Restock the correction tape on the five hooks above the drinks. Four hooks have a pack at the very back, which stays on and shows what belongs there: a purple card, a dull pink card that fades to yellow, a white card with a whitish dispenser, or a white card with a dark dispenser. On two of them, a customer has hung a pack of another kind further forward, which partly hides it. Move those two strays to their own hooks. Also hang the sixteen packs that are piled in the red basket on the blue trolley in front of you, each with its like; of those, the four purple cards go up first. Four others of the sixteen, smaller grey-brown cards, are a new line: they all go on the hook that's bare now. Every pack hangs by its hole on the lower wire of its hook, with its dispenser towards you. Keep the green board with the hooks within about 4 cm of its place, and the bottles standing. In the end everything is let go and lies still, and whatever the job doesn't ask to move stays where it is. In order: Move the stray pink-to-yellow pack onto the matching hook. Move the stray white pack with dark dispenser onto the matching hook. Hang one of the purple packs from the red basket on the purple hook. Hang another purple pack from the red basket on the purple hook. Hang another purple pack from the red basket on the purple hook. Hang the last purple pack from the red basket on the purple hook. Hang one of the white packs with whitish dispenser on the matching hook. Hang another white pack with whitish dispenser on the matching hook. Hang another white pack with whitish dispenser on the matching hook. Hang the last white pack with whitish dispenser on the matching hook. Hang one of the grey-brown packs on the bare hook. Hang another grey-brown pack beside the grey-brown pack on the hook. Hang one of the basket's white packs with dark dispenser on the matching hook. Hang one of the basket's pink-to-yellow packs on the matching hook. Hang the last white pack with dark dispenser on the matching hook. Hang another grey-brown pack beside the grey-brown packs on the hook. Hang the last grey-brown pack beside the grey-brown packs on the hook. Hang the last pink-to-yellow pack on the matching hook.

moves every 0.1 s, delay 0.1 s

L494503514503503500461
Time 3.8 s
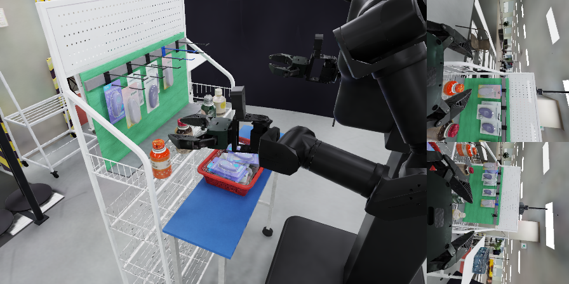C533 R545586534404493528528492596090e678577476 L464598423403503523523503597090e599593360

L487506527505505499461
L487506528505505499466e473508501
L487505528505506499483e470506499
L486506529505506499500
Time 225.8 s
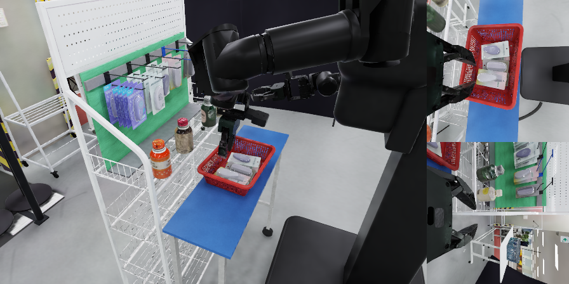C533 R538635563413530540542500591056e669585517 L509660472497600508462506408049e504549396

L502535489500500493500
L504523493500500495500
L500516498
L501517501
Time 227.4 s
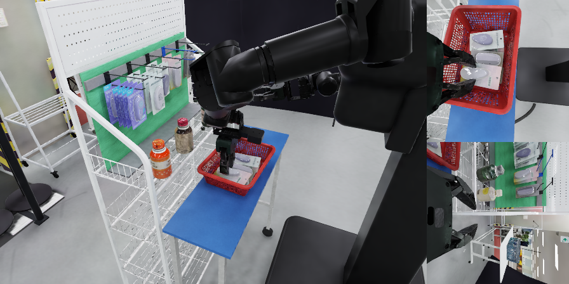C533 R538635563413530540542500591056e669585517 L510673467504600509463510408033e506555396

L501455502505501508490
L501451502506501510490
L501469503504501506490
L503489503
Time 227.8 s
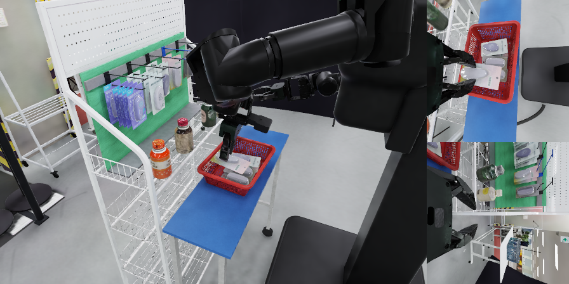C533 R538635563413530540542500591056e669585517 L509657467492599514461510408033e504548386

L500498502e501504497
L499498502e502505497
hold
hold
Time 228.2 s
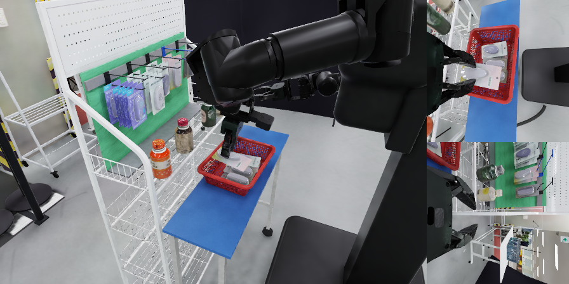C533 R538635563413530540542500591056e669585517 L510655468492599515461511409033e504548385

hold
hold
hold
hold
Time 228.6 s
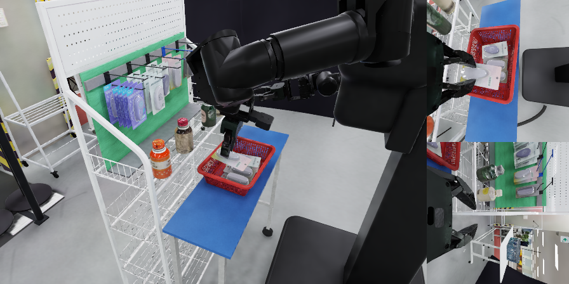C533 R538635563413530540542500591056e669585517 L510655468492599515461511409033e504548384

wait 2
L495488503508499500490
L490476506517499500490
L488470507520499501490
L491469508520499501490
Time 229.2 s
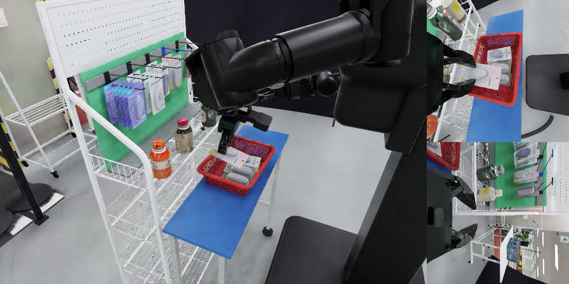C533 R538635563413530540542500591056e669585517 L507649469491595530462524411033e505547375

L491469509520499500490
L490469508520499500490
L490468511519498502490
L492468514519497503490
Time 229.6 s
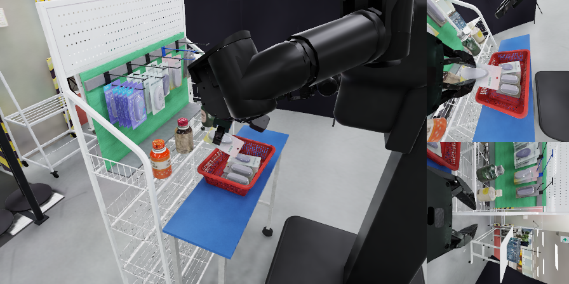C533 R538635563413530540542500591056e669585517 L502637473489582555462548421033e510544361

L495467520518496506490
L496468522516493508490
L502480515514480488490e509518494
L505494505513468466490e511521493
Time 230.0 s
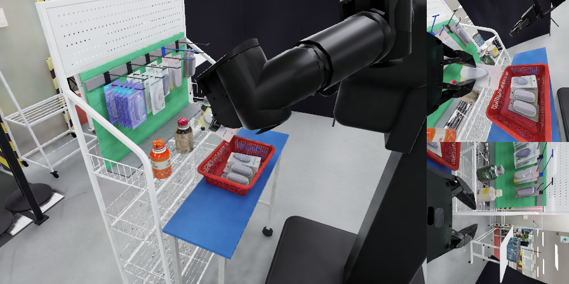C533 R538635563413530540542500591056e669585517 L499624480478566571468564430033e514546355

L502499501513464460490
L502497502513464461490
L501497502513464461490
L501496503514464461490
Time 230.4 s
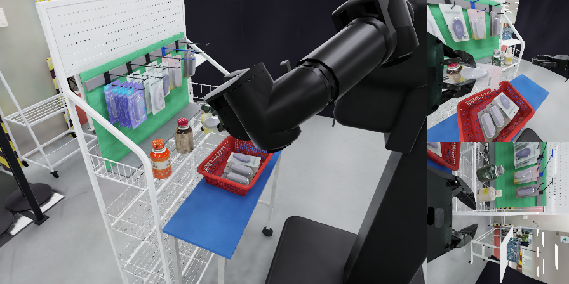C533 R538635563413530540542500591056e669585517 L499624480478566572544572447033e518554353

L500496503513464461490
L499496502513464461490
L497496502513463461490e518531501
L495498500512462460490e522533501
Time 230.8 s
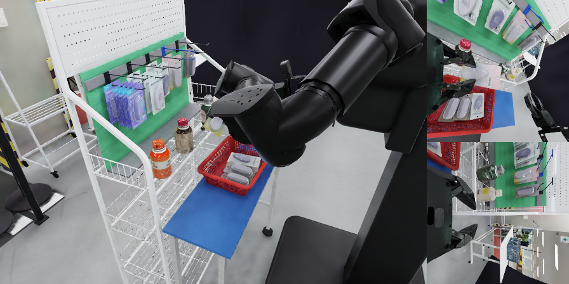C533 R538635563413530540542500591056e669585517 L500624480478565572594535496033e522562354

L495498500513462460490
L494499499513462461490
L494489511513474482490
L495477523511485504490
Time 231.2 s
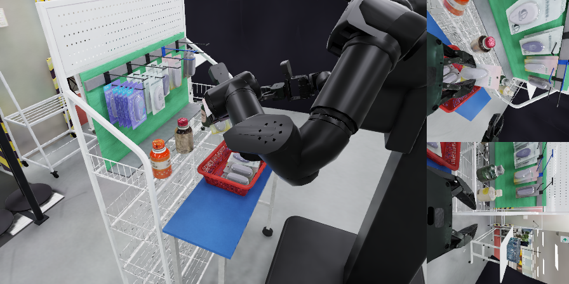C533 R538635563413530540542500591056e669585517 L499622481475564573586481547033e531574354

L503469532511490511490
L506470532511490511490
L503473533511490511490
L501475534511489510490
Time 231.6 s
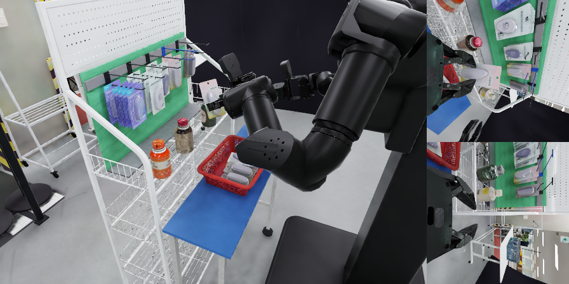C533 R538635563413530540542500591056e669585517 L496611493452546575579485560033e537584361

L495481532509489509490
L492487531508489508490
L493492523505492506490e513516529
L491495523505493505490e513514531
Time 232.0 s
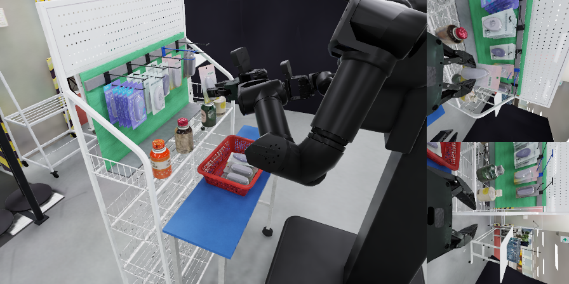C533 R538635563413530540542500591056e669585517 L493602505435529571571487570033e542593375

L484495524506491506490
L485498525505491505490
L492500514502495502490
L493499511502496502490
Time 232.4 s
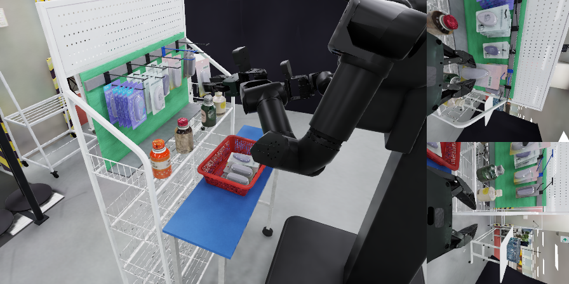C533 R538635563413530540542500591056e669585517 L488600514426519565563487576033e546598387

L490498512503495503490
L492499514503495502490
L493500510502496502490
L495498509501497502490e491496511
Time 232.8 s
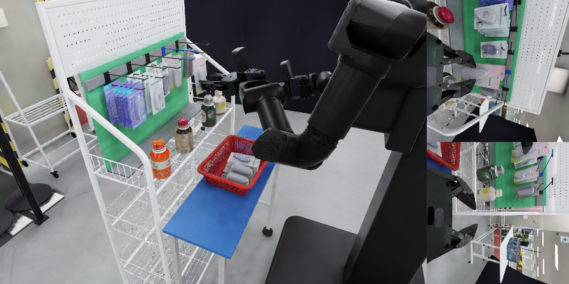C533 R538635563413530540542500591056e669585517 L484600518421514560559486580033e547598394

L495499507501498501490e489495509
L496497508501498502490
L496499507
L497499507501498501490
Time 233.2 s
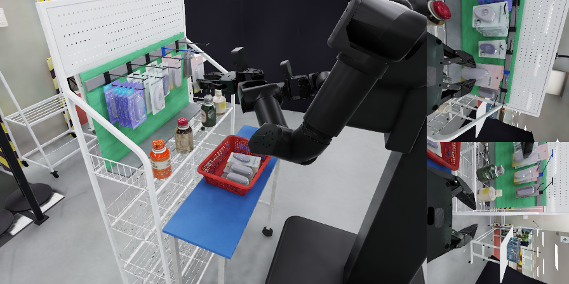C533 R538635563413530540542500591056e669585517 L482599521419512557556486582033e545597398

L496498505
L499499503e492496504
L499498501e491496501
L500498501
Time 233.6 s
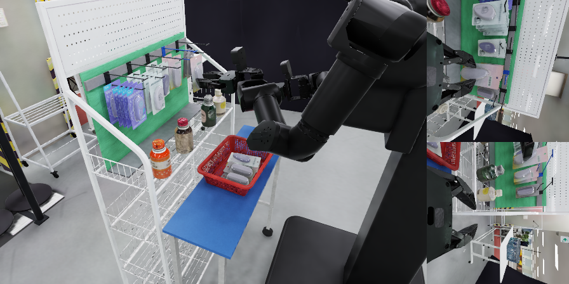C533 R538635563413530540542500591056e669585517 L481599522418511556554486583033e545597400

hold
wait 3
L500501502
L499501504
L498501504
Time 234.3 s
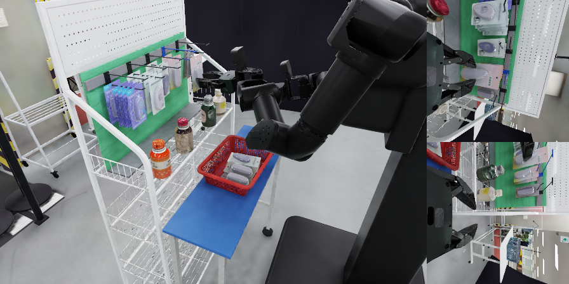C533 R538635563413530540542500591056e669585517 L481599522418511556554486583033e544596401

L497500503
L496501503e490494502
L495500503e488493503
L494501503
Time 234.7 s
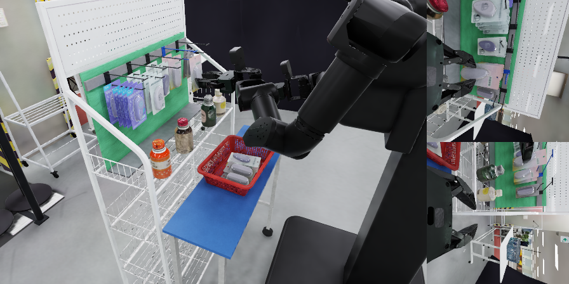C533 R538635563413530540542500591056e669585517 L480600524418511556555486583033e542595402

L494503503
L496503502
hold
Le494497500
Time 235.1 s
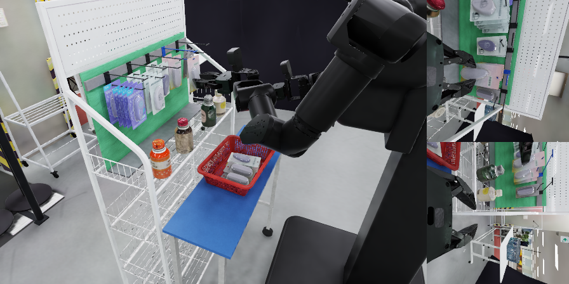C533 R538635563413530540542500591056e669585517 L478601525418511556555486583033e540594403

Le494497500
hold
hold
hold
